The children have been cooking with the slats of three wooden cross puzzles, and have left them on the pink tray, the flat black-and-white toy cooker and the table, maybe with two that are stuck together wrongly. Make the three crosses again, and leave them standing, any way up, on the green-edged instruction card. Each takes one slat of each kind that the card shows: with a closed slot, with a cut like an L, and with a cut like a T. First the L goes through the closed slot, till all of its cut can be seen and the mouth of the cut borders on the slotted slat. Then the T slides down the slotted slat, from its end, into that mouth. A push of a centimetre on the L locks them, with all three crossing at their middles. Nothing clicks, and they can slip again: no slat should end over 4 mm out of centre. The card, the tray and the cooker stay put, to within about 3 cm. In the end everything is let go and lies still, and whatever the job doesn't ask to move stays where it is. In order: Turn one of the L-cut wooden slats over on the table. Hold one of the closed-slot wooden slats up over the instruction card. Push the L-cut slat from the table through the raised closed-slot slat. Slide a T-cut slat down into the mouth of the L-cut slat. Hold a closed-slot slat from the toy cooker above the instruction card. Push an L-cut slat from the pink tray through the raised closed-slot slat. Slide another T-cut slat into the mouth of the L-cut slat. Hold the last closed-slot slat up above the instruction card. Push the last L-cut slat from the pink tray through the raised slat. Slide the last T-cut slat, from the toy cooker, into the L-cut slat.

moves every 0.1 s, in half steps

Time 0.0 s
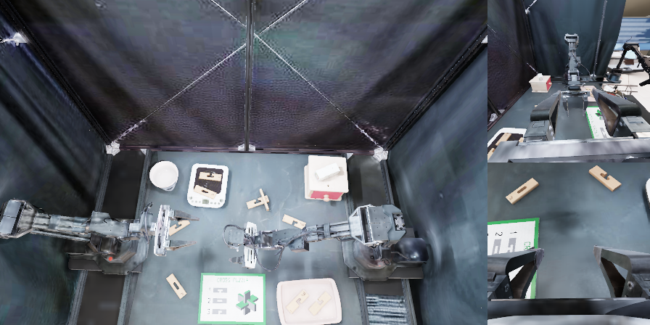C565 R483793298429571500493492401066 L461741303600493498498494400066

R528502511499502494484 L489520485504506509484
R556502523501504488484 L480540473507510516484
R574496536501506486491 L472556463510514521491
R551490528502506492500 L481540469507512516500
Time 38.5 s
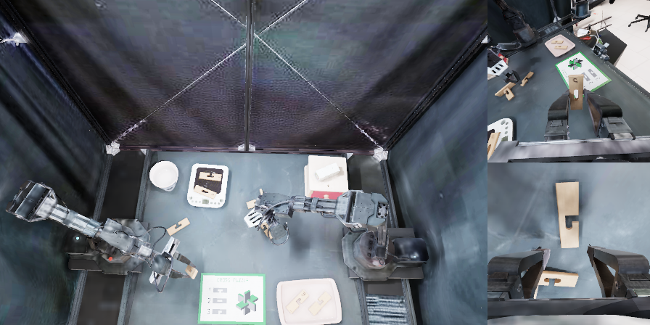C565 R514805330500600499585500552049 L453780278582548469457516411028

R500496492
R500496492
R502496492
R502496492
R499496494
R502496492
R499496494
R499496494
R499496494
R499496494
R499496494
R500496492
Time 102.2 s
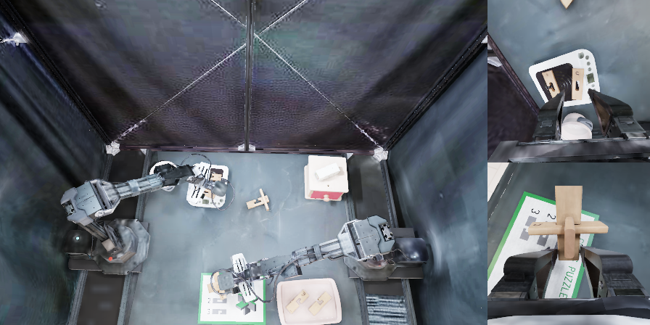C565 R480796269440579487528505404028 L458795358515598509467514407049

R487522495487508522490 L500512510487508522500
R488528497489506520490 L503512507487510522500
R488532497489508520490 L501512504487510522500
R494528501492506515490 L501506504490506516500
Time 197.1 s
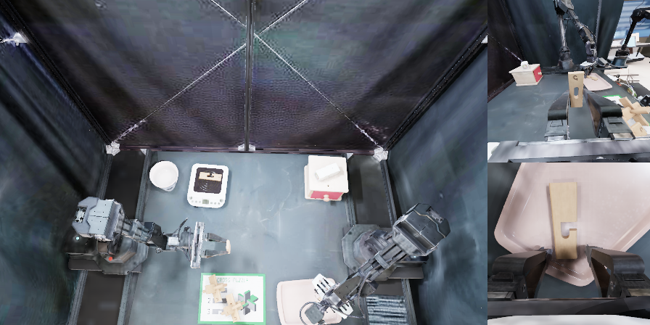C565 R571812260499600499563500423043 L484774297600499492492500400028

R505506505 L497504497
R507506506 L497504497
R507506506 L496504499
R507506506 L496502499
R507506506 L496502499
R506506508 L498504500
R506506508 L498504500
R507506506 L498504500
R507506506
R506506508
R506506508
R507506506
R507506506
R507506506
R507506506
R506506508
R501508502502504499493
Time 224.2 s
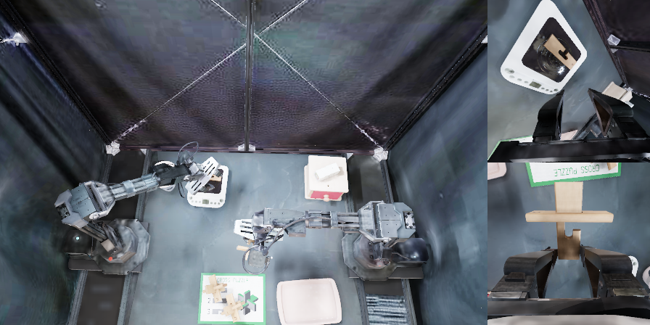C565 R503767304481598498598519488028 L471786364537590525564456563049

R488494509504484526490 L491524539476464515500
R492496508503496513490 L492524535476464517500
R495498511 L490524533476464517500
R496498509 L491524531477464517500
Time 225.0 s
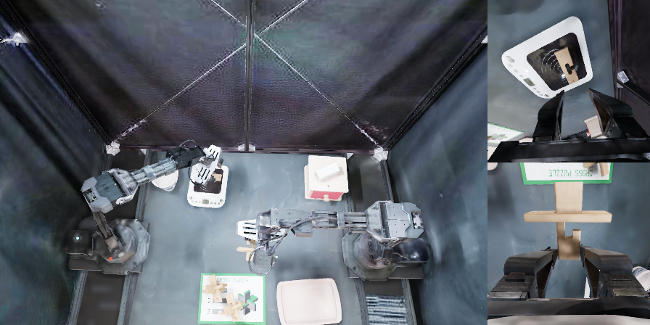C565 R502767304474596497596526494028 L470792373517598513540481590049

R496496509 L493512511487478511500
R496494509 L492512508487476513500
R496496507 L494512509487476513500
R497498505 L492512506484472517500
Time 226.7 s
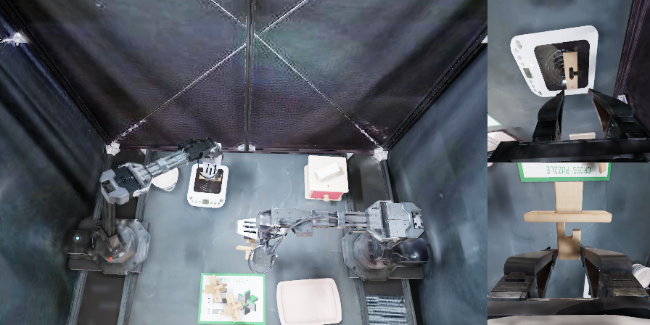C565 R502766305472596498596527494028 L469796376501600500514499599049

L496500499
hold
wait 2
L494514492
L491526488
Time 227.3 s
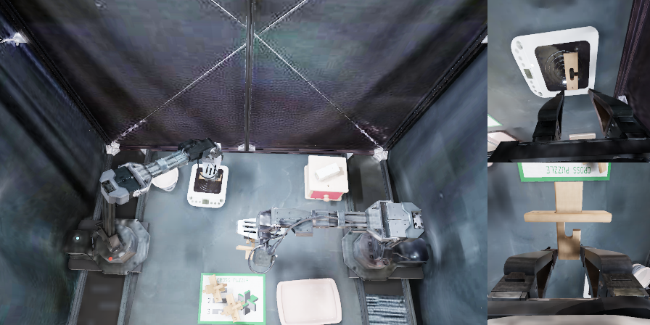C565 R502766305472596498596527494028 L469797375501600500514500599049

L488534483
L488530481
L491520486
L496516489
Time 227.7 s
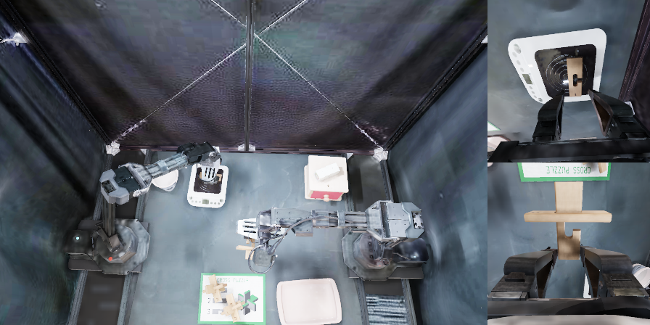C565 R502766305472596498596527494028 L468802374501600501513499599049

L498518491
L500522492
L498524491
L498524491
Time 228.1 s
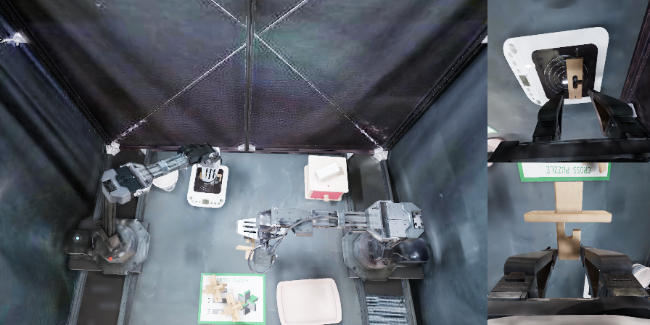C565 R502766305472596498596527494028 L468804375501600501513499599049

L498520489
L498514489
L496514489
L496514491
L496514491
L496514489
L496514489
L496514489
L496514489
L496514489499500504460
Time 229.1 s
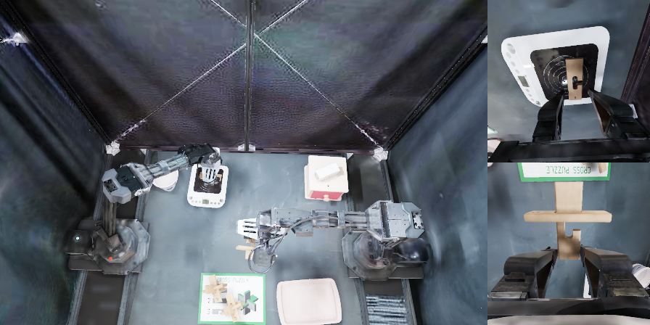C565 R502766305472596498596527494028 L468804374501600501513499599044

L496514489499500504460
L497512495500500502462
L495514497500500502472
L496514499500500502472
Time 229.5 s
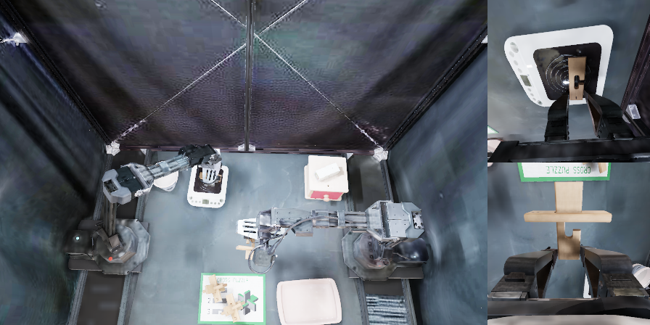C565 R502766305472596498596527493028 L468804373501600500513499599028

L495514497500500502472
L497514497
L495514497
L497512497
L495514497
L497514497
L495514497
L497486497
L495460497
L497444493506510491490
L504434493515522481490
L505446487520530476490
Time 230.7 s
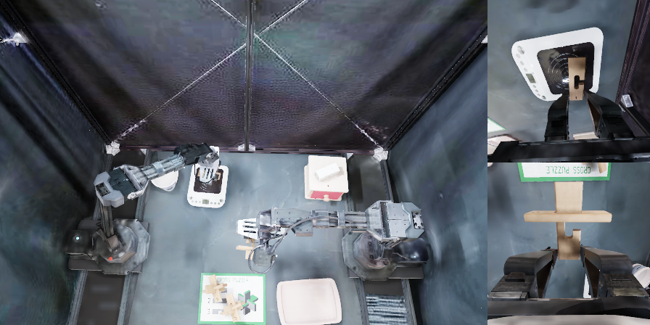C565 R502766305472596498596527493028 L468797373506600505520494598028

L503462480522534476490
L504470474523536479490
L507474469523538479490
L509476463525540481490
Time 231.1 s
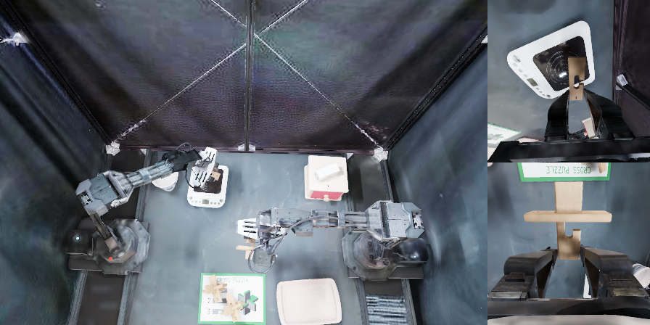C565 R502766305472596498596527493028 L468792371520597516537477590028

L507478463524540483490
L507480461524540483490
L506484458526540484490
L507486454526540486490
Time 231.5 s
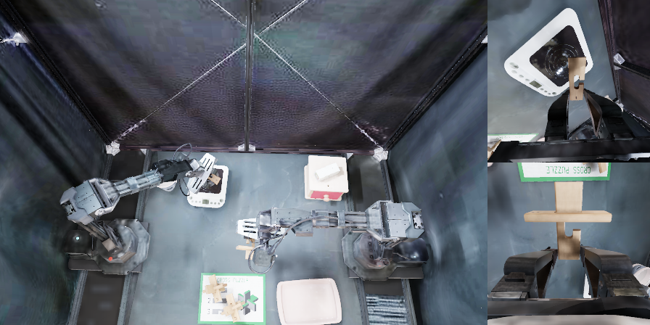C565 R502766305472596498596527493028 L469789365534591524552460575028

L508486455526540486490
L507488452528540486490
L507490452528538486490
L508490448528540486490
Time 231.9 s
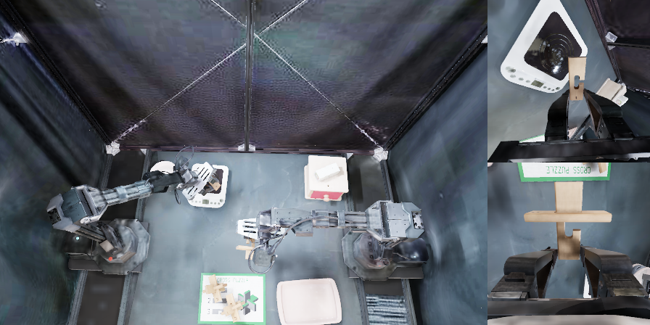C565 R502766305472596498596527493028 L470786358547583530563445555028

L508492448529540488490
L508494446529538488490
L509494445529540488490
L507496444529540490490
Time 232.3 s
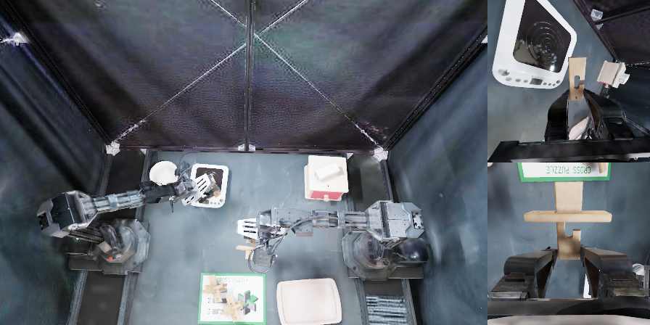C565 R502766305472596498596527493028 L471785351558575532567434533028

L506498446529538490490
L507498442529538488490
L508500440531538489490
L508500440531538489490
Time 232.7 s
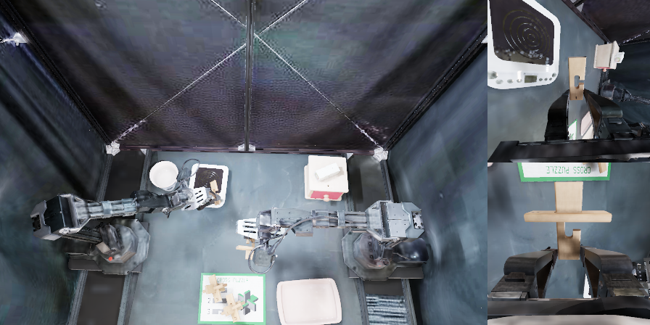C565 R502766305472596498596527493028 L473783342571564531566425503028

L507500442533538491490
L506502440533538491490
L506502440531536489490
L506504440531536489490
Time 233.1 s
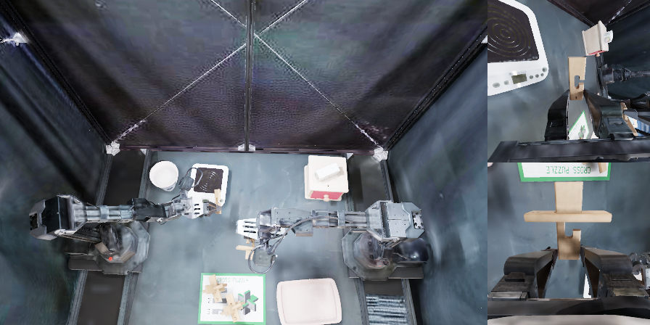C565 R502766305472596498596527493028 L474782333580554526559423476028

L506502440533536489490
L506506438535536490490
L506508438533536489490
L506512440533534491490
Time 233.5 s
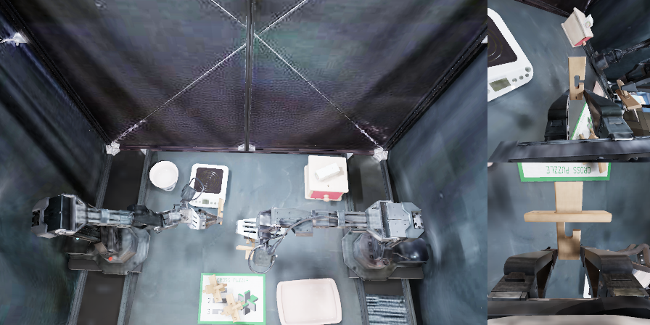C565 R502766305472596498596527493028 L476781323588543519546427450028

L503512441535532492490
L506512440535532490490
L505512442536532488490
L503512443536530488490
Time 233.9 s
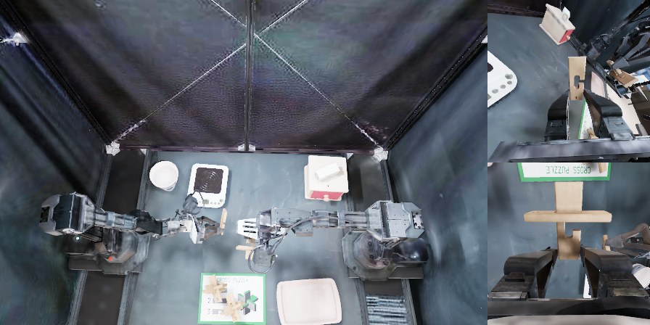C565 R502766305472596498596527493028 L478781314594532511530437429028

L503512443536530488490
L503512443536528486490
L504512448538526486490
L505510450539524484490
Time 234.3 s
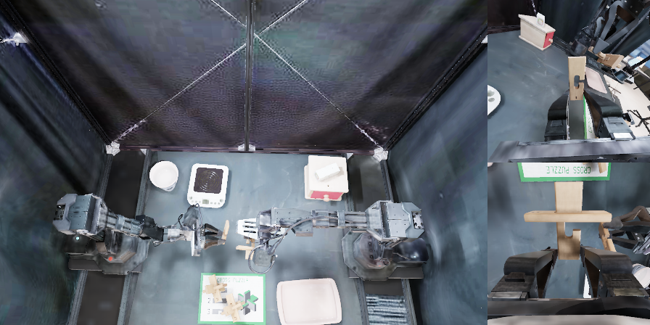C565 R502766305472596498596527493028 L480782306598522502512453413028

L505510454537522484490
L499510469526514487490
L500508473526512487490
L502508476528510486490
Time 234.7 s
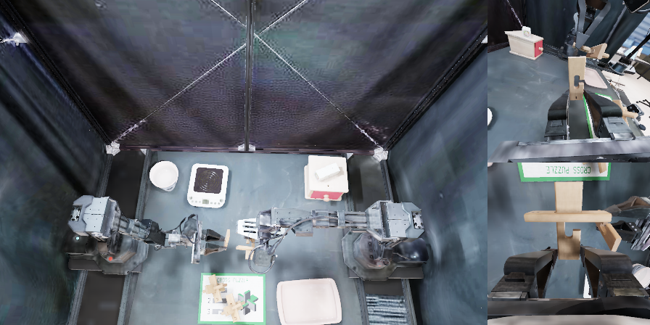C565 R502766305472596498596527493028 L482782301599514497501468405028

L501508478526510487490
L503504480524508487490
L506500483524508485490
L506502481526508484490
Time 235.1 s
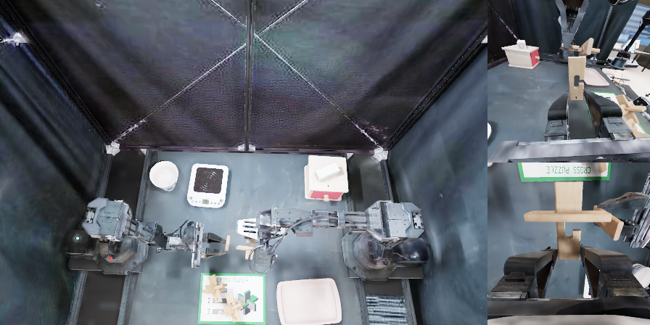C565 R502766305472596498596527493028 L483783298600506494495483402028

L508500483530506478490
L508500483535504475490
L505500489524502483490
L500500492512502493490
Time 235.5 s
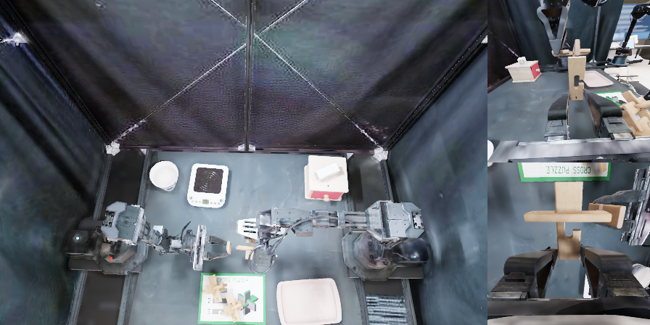C565 R502766305472596498596527493028 L485782297600496492492499400028

L495502497
L495502497
L494502499
L495504497
L495504497
L495504497
L496502499
L494504499
L496502499
L495502497
L495502497
L495502497
L496502499
L496502501
L494502499
L494502499
L496502499
L494502499
L496502499
L496502499
L494502499
L494502499
L494502499
L506456493501500496490
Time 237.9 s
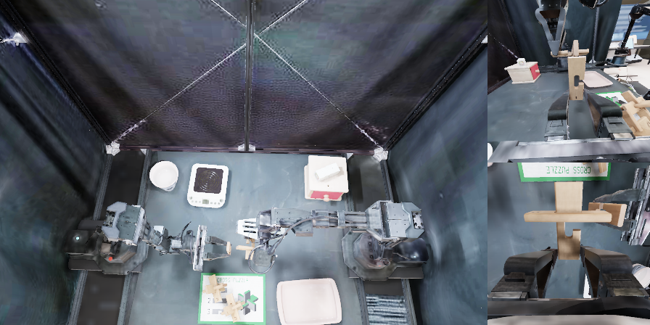C565 R502766305472596498596527493028 L485782296600496491491500400028

L519406490499502494490
L525410489
L523442491
L514480493
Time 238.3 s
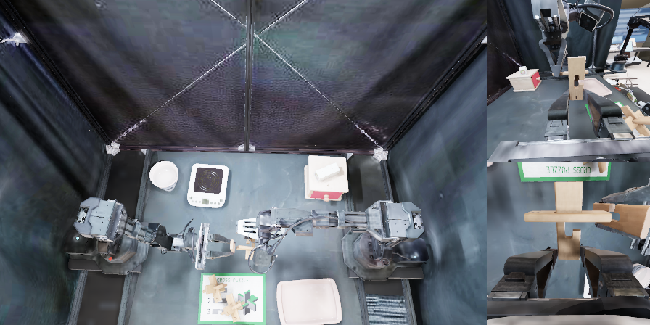C565 R502766305472596498596527493028 L489770295599494491491500400028

L507490496
L501494496
L501492496
L499494496
L499494496
L499494496
L499494496
L499494496
L500494498
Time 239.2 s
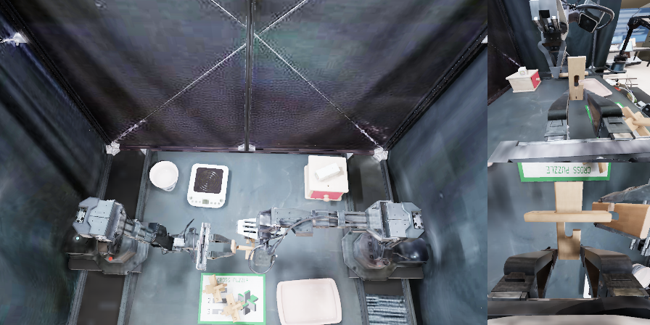C565 R502766305472596498596527493028 L489770295599494491491500400028

L500494498
hold
hold
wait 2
L504496499
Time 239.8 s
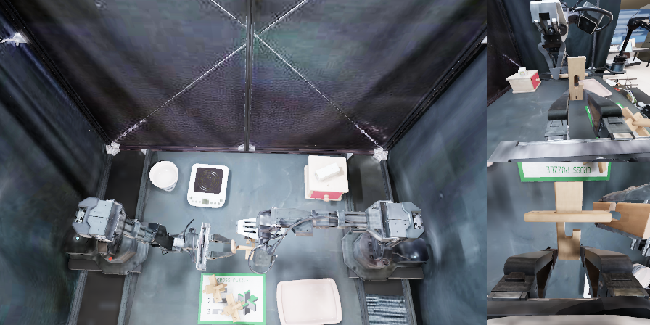C565 R502766305472596498596527493028 L489769295599493491491500400028

L509492498500500502490
L509494498
L508492500
L508490500
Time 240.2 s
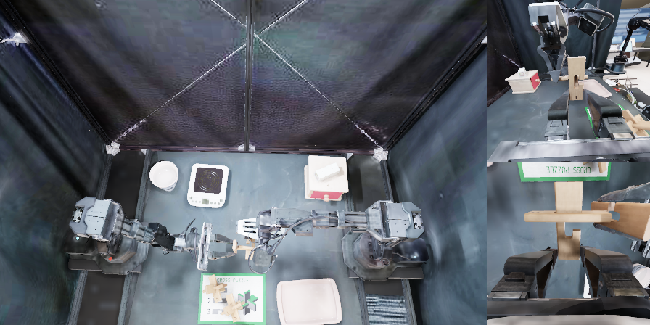C565 R502766305472596498596527493028 L491768295599494491491500400028

L506492501
L506490501
L506484499
L506484501
